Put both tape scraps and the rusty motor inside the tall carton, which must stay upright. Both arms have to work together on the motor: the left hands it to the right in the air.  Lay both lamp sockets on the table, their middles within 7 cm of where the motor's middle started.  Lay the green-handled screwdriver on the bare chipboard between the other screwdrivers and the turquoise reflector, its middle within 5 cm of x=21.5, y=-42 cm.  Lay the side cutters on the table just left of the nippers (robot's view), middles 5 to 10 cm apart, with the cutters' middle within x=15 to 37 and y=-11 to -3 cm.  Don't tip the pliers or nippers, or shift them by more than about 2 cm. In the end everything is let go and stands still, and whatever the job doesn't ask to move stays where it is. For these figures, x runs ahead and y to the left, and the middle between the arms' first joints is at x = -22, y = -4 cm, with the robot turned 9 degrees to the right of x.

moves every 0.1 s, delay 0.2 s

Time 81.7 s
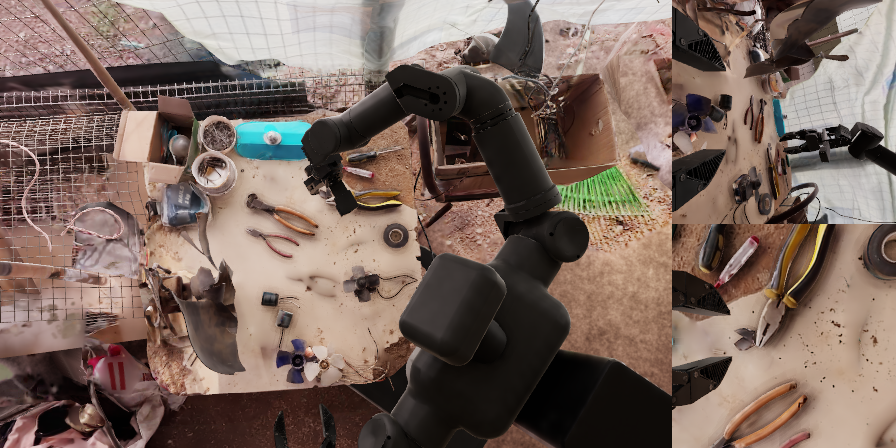C581 R486847332501600501413501450047e546721346 L475808202482522596597522513086e484725127

R501504499
R499500500
hold
R499502499
R500505498501500499500
R500505499
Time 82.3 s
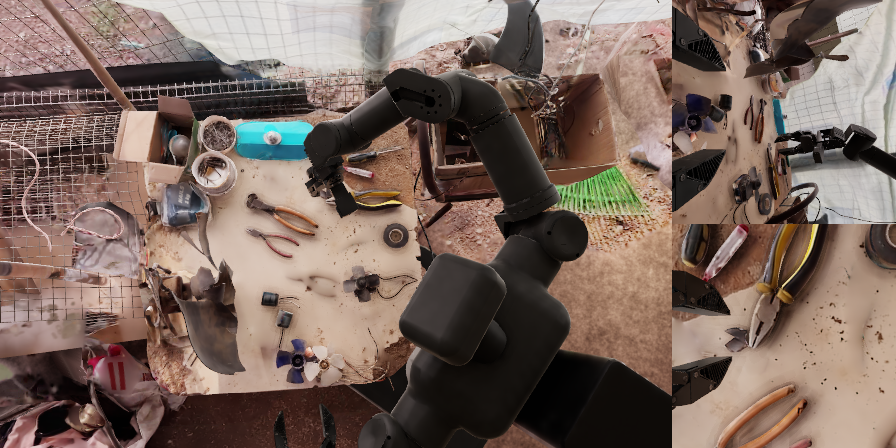C581 R486851332500600499412500452047e545724346 L475808202482522596597522513086e484725127

R500505499
R500506499
R500505499
R500505499501500499500
R499506500
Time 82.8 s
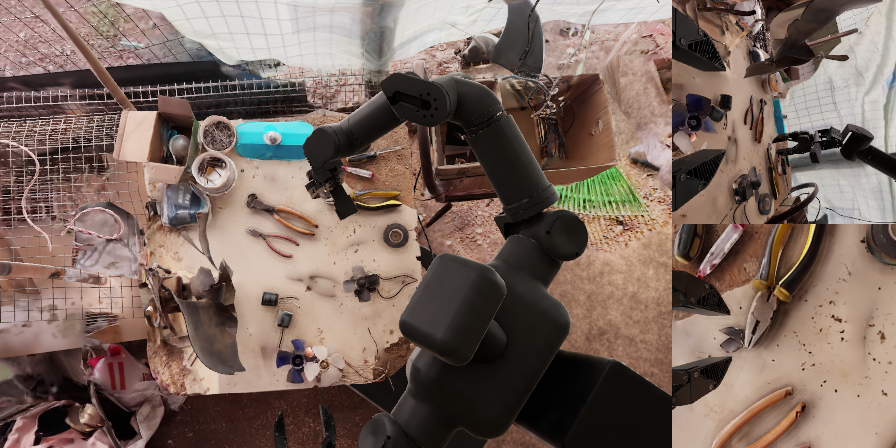C581 R487854331501600500412501452047e544726345 L475808202482522596597522513086e484725127

R500505499
R500505500
R500506500
R500505500
R500505499
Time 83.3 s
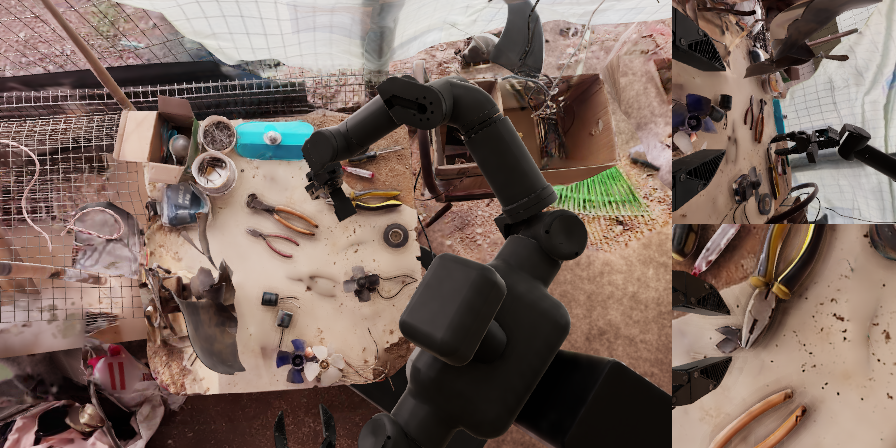C581 R486856331502600501412502453047e543728344 L475808202482522596597522513086e484725127

R500505499
R500505500
R500505501
R500505500
R500506499
